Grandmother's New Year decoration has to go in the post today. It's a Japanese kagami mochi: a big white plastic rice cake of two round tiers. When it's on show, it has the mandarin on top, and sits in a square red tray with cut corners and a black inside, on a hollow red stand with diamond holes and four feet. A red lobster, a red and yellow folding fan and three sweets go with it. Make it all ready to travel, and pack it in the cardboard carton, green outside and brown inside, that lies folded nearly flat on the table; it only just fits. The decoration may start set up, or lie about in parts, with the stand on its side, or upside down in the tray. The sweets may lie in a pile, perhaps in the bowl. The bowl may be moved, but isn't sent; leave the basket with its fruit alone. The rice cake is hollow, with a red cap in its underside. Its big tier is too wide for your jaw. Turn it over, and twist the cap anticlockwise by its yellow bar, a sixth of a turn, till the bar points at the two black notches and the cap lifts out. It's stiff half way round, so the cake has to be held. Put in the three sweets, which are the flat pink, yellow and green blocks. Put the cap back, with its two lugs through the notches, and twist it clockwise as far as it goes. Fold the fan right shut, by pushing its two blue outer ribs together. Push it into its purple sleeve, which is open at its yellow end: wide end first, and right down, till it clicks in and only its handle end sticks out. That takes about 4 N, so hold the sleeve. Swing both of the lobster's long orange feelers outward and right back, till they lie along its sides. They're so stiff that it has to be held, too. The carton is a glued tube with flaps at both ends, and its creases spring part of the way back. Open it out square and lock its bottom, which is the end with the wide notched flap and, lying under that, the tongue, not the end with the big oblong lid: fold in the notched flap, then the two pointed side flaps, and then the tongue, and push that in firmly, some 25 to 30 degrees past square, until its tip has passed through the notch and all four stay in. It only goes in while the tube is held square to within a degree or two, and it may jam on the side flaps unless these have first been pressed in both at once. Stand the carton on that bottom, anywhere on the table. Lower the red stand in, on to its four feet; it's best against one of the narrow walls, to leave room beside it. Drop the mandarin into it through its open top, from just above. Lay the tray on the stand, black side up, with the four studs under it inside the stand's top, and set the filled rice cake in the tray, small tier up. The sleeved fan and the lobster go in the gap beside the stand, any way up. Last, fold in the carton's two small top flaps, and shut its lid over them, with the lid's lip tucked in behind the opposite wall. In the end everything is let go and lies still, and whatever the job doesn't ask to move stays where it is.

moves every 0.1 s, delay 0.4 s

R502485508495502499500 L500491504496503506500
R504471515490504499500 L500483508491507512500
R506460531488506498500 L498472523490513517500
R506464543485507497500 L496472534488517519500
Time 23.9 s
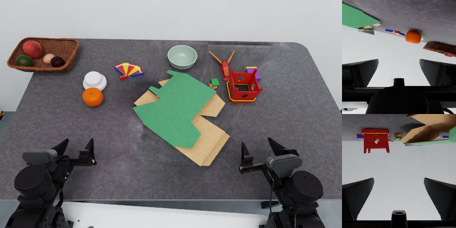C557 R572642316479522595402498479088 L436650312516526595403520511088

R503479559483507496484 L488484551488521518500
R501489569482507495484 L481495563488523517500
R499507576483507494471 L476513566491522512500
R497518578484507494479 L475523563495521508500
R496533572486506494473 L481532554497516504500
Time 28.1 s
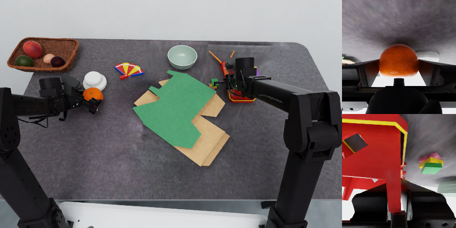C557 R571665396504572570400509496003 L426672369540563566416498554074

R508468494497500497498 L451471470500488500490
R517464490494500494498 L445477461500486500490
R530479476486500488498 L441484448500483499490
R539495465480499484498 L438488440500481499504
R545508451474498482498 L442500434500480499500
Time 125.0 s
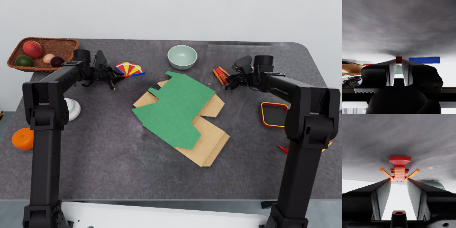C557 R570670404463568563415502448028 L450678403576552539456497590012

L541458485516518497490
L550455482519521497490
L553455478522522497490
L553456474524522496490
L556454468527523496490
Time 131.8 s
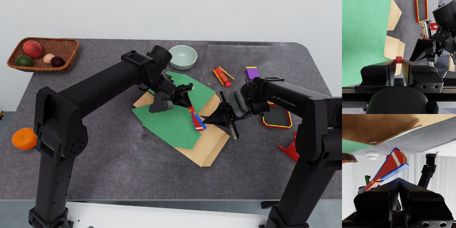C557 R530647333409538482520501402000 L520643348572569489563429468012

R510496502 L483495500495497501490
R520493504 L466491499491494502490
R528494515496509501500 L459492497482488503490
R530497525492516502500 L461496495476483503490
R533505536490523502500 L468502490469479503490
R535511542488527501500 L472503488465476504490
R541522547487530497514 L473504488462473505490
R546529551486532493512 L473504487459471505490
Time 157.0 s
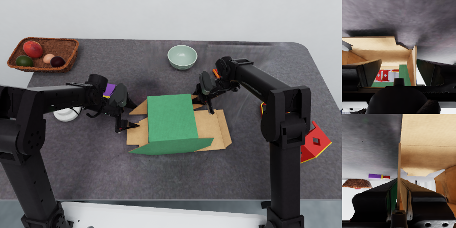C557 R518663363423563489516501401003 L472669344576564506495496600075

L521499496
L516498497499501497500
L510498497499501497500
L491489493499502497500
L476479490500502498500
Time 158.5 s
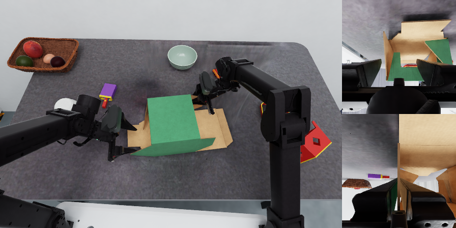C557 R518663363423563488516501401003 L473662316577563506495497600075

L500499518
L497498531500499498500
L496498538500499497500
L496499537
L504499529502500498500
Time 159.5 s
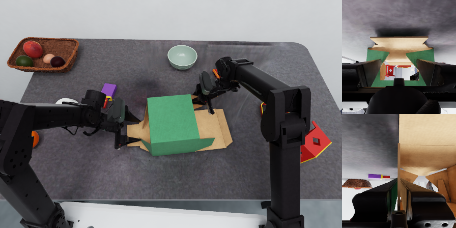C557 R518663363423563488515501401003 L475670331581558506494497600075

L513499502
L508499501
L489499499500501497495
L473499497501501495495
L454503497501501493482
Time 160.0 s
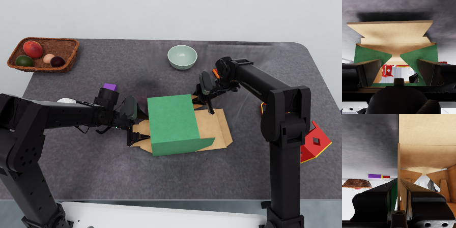C557 R518663363423563488515501401003 L484670334581558507493497600075

L444507497501501493484
L447513496501502494476
L453517496500502494483
L470519497501502496487
L484520497501502497494
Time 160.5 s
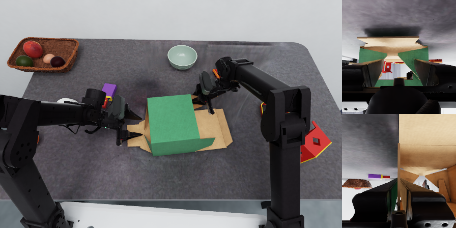C557 R518663363423563488515501401003 L473670335585552508492497600061

L496512497
L498504498
L499499498
L499500497
L499501497
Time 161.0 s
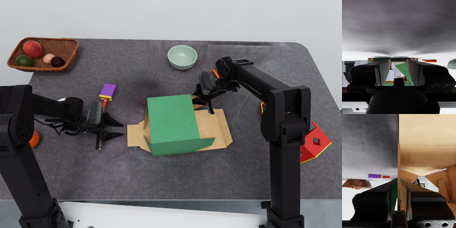C557 R518663363423563488515501401003 L457678335588546508493496600036

L500501497
L500501497
L500501498
hold
hold
R501501500500500501498 L502502494499497499500
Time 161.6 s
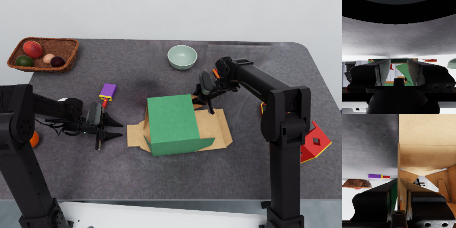C557 R518663363423563488515501401003 L456679335589545508494495600036

R502501501500500502498 L504504489499495499500
R502500501 L509503495500496500500
L512502503
L516502505
L517502505
L516497505
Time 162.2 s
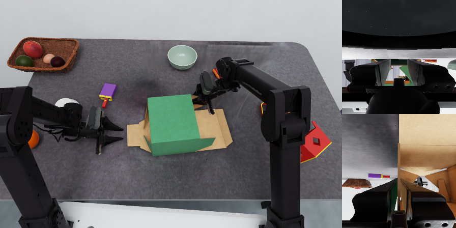C557 R519663363422562488515501401003 L458679331589544510491497600036

R500501501499500499498 L514491505
L508482504
R500501501499500498498 L502477503
R499501500 L511482503
R498500499 L522489505501500500500
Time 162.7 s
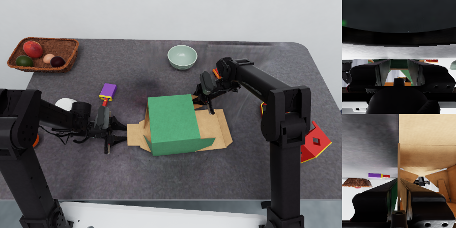C557 R519663363422562488515500401003 L465679332589545510490497599036

R498500499 L528492506
L526491507
R498500500499500500498 L528484507
R498500500 L532477507503501497500
R496499499 L536477508504502496500
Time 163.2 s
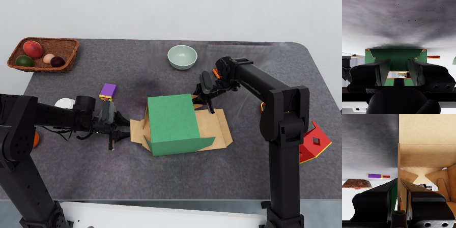C557 R519663363423562487516499401003 L471672333589545510490497599036

R494498499498499501498 L538480508504502496500
R493498498 L534485508504502495500
R492497497 L531489507505503495500
R490497495500499503498 L529489506507504495500
R488496493500499503498 L526490505508504496500
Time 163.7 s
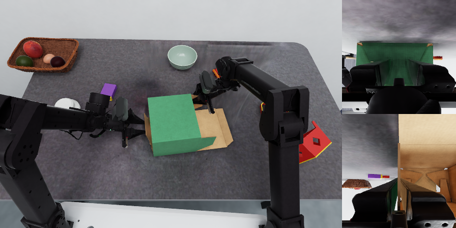C557 R519663363423562487516499401003 L482669334587548510489499599036

R488496493500498504498 L520489504507504496500
R488497493500498503498 L516488503506504495500
R488496492500498503498 L514488503506504496500
R488496492500498503498 L514487503506504496500
R493499495499499502498 L491488500505503498500
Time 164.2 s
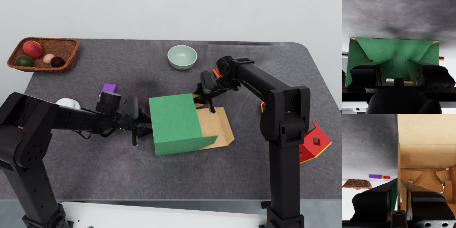C557 R519663364423563489516501401003 L489670335587547511487500599036

R498501498498500500498 L468488497504502501500
R497501498 L450481494501500504500
R497501498 L444478492499499507500
R498501498 L454471490498501508500
R498501497 L461467490498501509500
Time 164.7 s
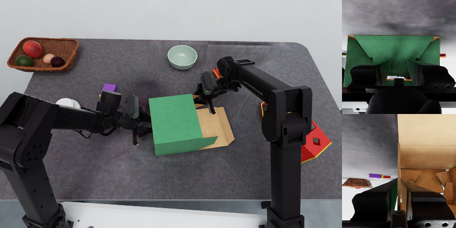C557 R519663363423563490516503401003 L488667336589545511490497599036

R498500498 L477481491498501506500
R498501498 L489497494498500504500
R498501497 L495505497498499503500
R498500498 L496504500499499503500
R498501497 L496504500499499503500
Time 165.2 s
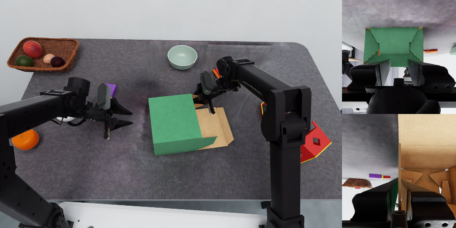C557 R519663364423563489516503401003 L468652334585551511490496599036

R498501497 L496504500
R498501498 L497503501
R498501497 L497501501
R498501497 L498501501
R498501497
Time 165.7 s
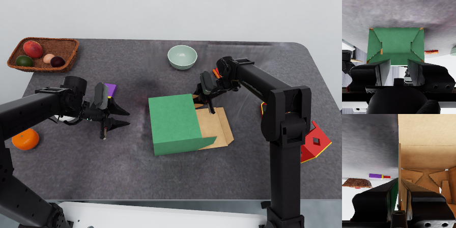C557 R519663364423563489516503401003 L467652333584553510490497600035

R498501497
R498501497
R498501497
R499498491500500500498 L487482498
R500496485503500500498 L475464495
R500494483505499500498 L475465494500500500500
R499491486507499501498 L481477494498500500500
R499488489510499501498 L484485493495498504500
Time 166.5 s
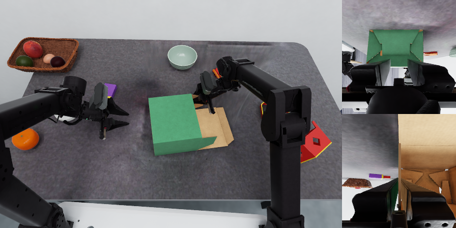C557 R519663363423563490515503401003 L465652333583554510490497599035

R499484491513499501498 L483485492493495507500
R499480492516499502498 L484489490491491510500
R499479493518499502498 L486493489490487512500
R499480493520499502497 L488496491489483513506
R499480493522499502497 L490498492490481513506
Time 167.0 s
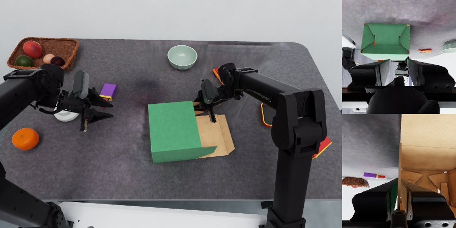C557 R520662355423564493515508401003 L454639332581558512487498599035

R499479494524499502497 L490499494491477512514
R499479495526499502496 L488499496493474511512
R499481497528499502495 L488496499496471509517
R499482498530499502495 L487495501498470508512
R499484499531499501494 L487492503501469505517
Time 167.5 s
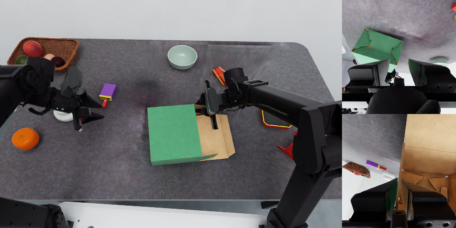C557 R520655349422562510515533407005 L449635328563575520465505594043

R499485500532499501492 L486491503503469503512
R502490503534500500491 L487488503505471501513
R505494506535501498489 L487487504506472499508
R506498506535502497487 L487486503506474498500
R508502506535503495484 L488486503507476497500
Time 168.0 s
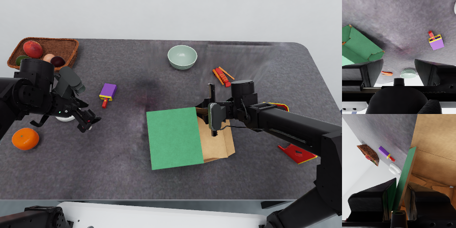C557 R519647345419550530512565425010 L444632326539583539428501570070

R510505507535505494481 L488487502507479497500
R511509506532506493477 L489487501507481497500
R500500500500500500474 L500500500500500500500
R500500500500500500472 L500500500500500500500
R500505501495500498471
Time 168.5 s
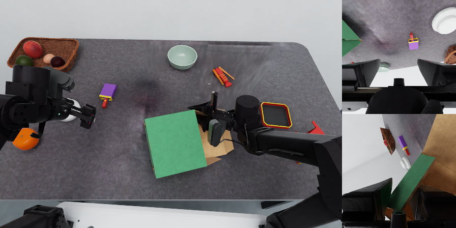C557 R517643342414526544505590457025 L440626326520579557407496537080

R498499496500497500471 L498495501503497500500
R499499495500496499471 L500497501
R499499494501496499490 L500498502
R499499494501496499490 L500498502
R499498494501496500490 L500499502
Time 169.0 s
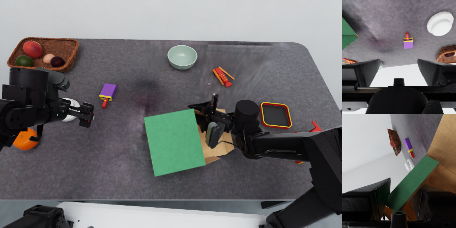C557 R517643343415522548502592461029 L439625325516578560405496530080

R499499494501496500490 L500499502
R499499495501497500490
R499499496
R499500497
R499501498
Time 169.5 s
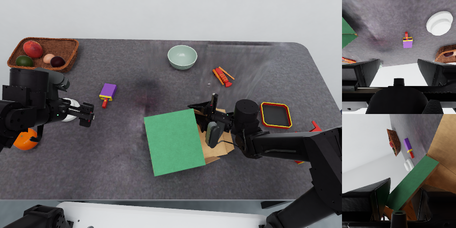C557 R517643343415522548502592461029 L439625325515578561404496529080

hold
hold
R500502498489498496490
R500503497479496493490
R500506496469495490474
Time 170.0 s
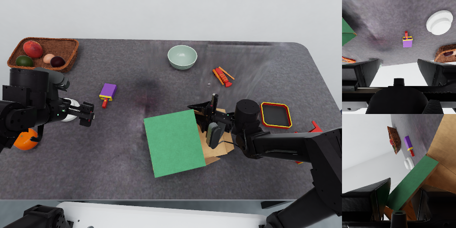C557 R517643342414521546503593463029 L439625326515577561404496528080

R500508495465495488479
R501507494465496487485
R502507493466497488490
R501511497470498490493
R500513501474499493495
R498518507477500495500
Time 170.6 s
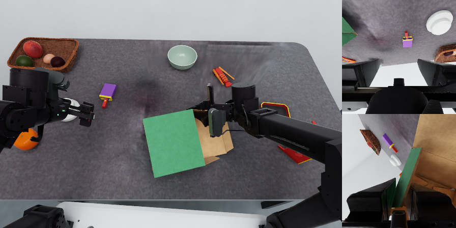C557 R516644342416547526518570431010 L439625326515577561404496528080

R497519512480501496500
R496521515482501496500
R496521515482501496497
R496520513484501496497
R497519511485501497497
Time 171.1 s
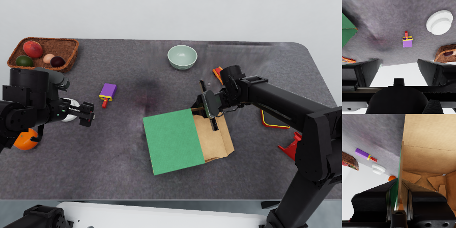C557 R516651344423564499529533410004 L439625326515577561404496528080

R498513508490501498497
R499508506494502498497
R500508507498502497498
R500508507500502497498
R500508506501502497498
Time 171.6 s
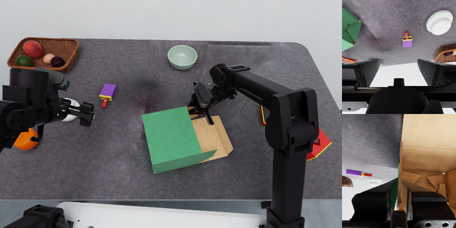C557 R515662349426565481530505405003 L439625326515577561404496528080

R500507506501502497498
R500508506501502497498
R500508506501501497498
R500507506501501497498
R500507506501502497498
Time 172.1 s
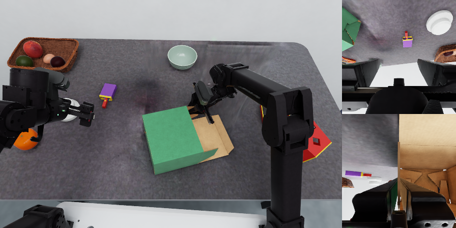C557 R515662349426563478530501405003 L439625326515577561404496528080

R500508506501502496498
R500508506501502496498
R500508506501502496498
R500508506501502496498
R500508506501502496498
R500509506502502496498
R499510505503502495498
R499510506502502495514
R499510506502502495510
R499506505501502497506
R497497505
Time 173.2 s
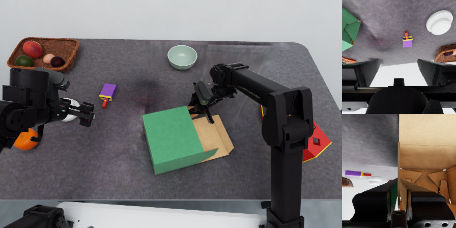C557 R515662349425563478530502405003 L439625326515577561404496528080

R496495506
R500500500500500500500
R500500500
hold
hold
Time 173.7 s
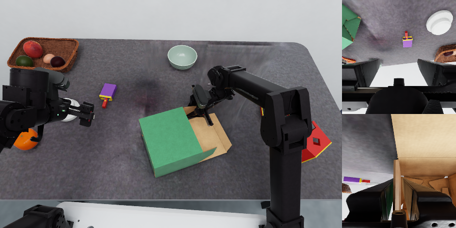C557 R515666349429568479531502405012 L439625326515577561404496528080

R499498501
R499498501
hold
hold
hold
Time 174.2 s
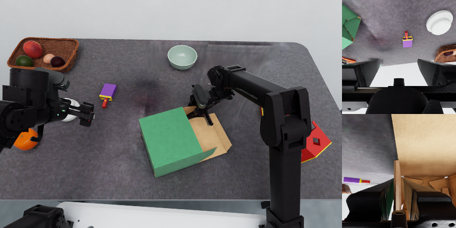C557 R515667349430568478531502405012 L439625326515577561404496528080

R498491500500498502506
R496483499500495504506
R490483496500495504500
R486488493499497502500
R485494493
R486497494
R492498498500501501494
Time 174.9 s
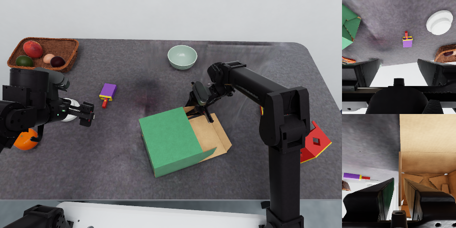C557 R514663350429567477534504406017 L439625326515577561404496528080

R497497500501501501494
R499496501501501501484
R499496501501501501487
R499497501
R499497501
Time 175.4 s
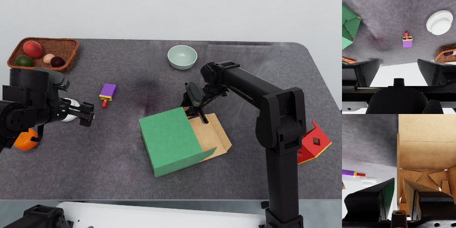C557 R509662347429566474536503407014 L439625326515577561404496528080

R499497501
R499498501
hold
hold
hold
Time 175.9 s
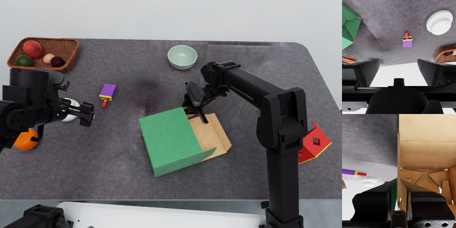C557 R509661348429566475535503407003 L439625326515577561404496528080

R500495498501500499498
R499490497503500497498
R499487497504499495498
R498487496504498494498
R498485494505496493498
R498482493506495492498
R497478490509494490498
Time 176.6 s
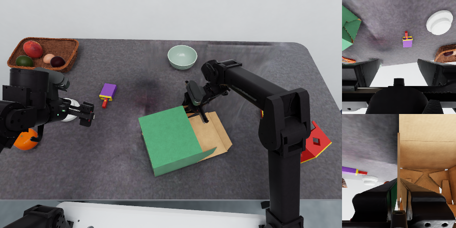C557 R508658347430568478536506407003 L439625326515577561404496528080

R497477488510493488498
R498475487512491487498
R500474487514490486498
R501474486516488484498
R500474486517487483498
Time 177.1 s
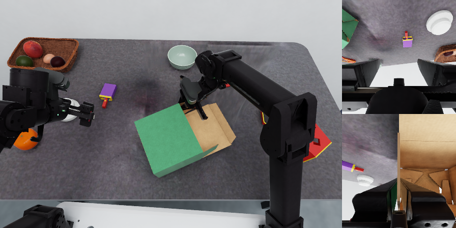C557 R506650344440578481543512411003 L439625326515577561404496528080

R500477486518485483498
R500479488519485482498
R499484493521484482498
R497488497522483481498
R494494503522482481498
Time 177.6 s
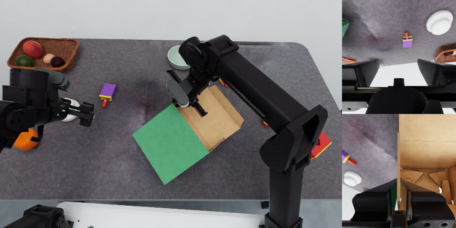C557 R503636338461592494563521425003 L439625326515577561404496528080

R491498507522482482498
R487506509521482482498
R485508512521482483498
R483511514521483485498
R483513513521484487498
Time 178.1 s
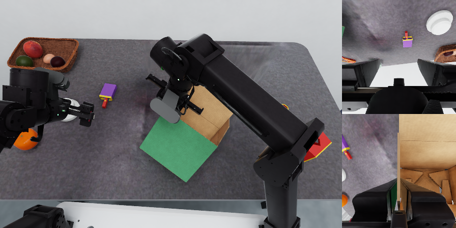C557 R499630333484597518586522454003 L439625326515577561404496528080

R484513512520486489498
R485510510519487491498
R486510510517489493498
R486510508515490494498
R488509506512492496498
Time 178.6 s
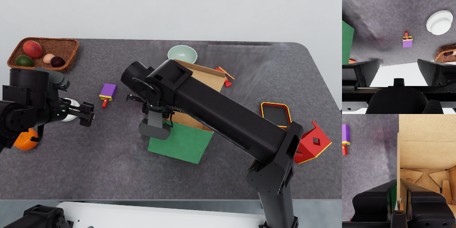C557 R491637335497591542598511485002 L439625326515577561404496528080

R489508504510493497498
R490508502509494499498
R489509500508495499498
R491506501505497500498
R494505502
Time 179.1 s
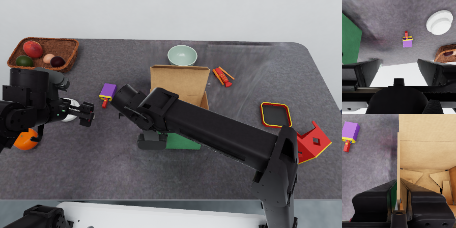C557 R486643336497580560600500504003 L439625326515577561404496528080

R497505502
R498504502
R498504501
R498504501
R498504501
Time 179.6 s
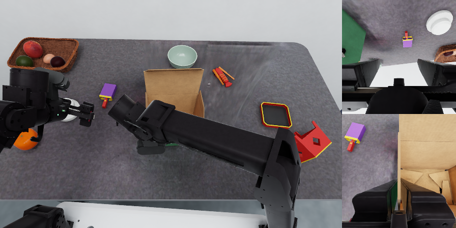C557 R484645335495575566600498510003 L439625326515577561404496528080

R499504501
R499504501
R499503501
R499503500
R499503500
R500503500
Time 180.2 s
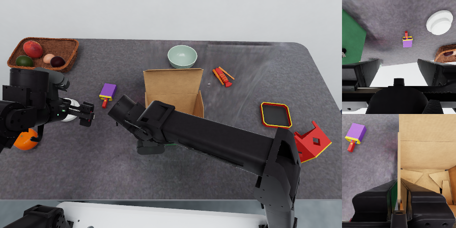C557 R484645336495575566599498510003 L439625326515577561404496528080

R500503500
R500502500
R500503500
R500502500
R500502500
R500502499
R500502499
R501501499
R500499499
R500500499499500500518
R501500499499500500518
R503497500500501499513
R505490503503501499500
R505489503504501498500
R505489503504501498500
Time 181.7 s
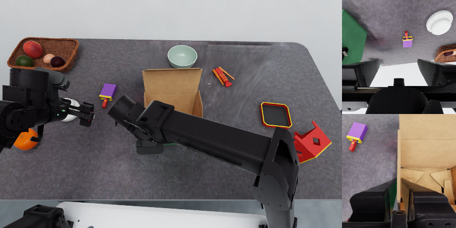C557 R482647335493576564599500511012 L439625326515577561404496528080

R504490502504501498500
R503481491
R504473481
R504465471
R505462468
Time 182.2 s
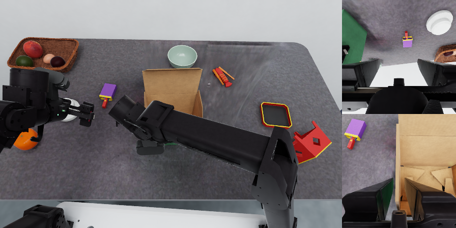C557 R483647335494576564600500510020 L439625326515577561404496528080

R519470474
R532478481
R549483493499502499527 L518498497500497499500
R558486499500501499527 L535497495501494498500
R563488507500500500540 L556494494502489497500
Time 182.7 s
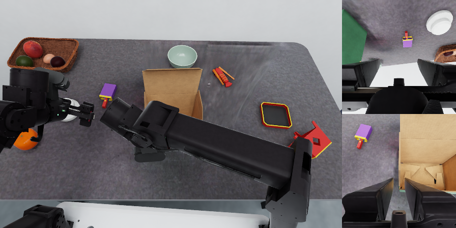C557 R484633325493575566599499511020 L439625326515577561404496528080

R561490510500499500531 L567492497503484497500
R556495516500499500522 L568491501503483497500
R551499518500498499508 L561493504503482497500
R536505519 L546497508503485498500
R524507519 L533501511503488499500
